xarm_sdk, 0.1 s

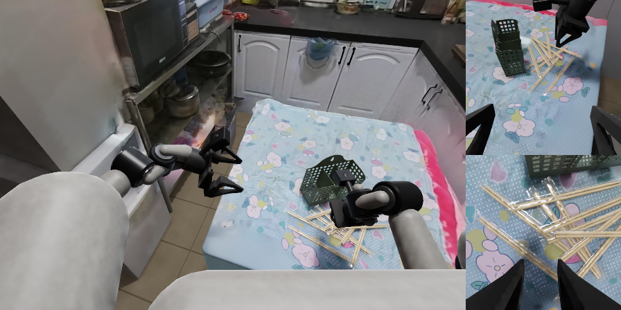R 394 -244 143, 36 0 -93, 9 -100 3, 30. L 433 43 284, 1 -89 -45, -100 0 -1, 89. Base. Camera 64 58 730, 70 0 -71, 0 -100 0
right.set_servo_cartesian([394.5, -244.0, 142.7, 178.2, -21.0, 5.6])
right.set_gripper_position(286)
left.set_servo_cartesian([433.0, 43.2, 284.1, -179.3, -63.2, -90.4])
left.set_gripper_position(842)
base.move(0.0, 0.0, 0.0)

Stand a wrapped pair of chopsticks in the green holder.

right.set_servo_cartesian([392.7, -229.8, 130.7, 178.6, -19.0, 13.9])
right.set_gripper_position(287)
left.set_servo_cartesian([433.1, 43.0, 284.4, -179.3, -63.3, -90.4])
base.move(-0.1, -0.2, 0.0)
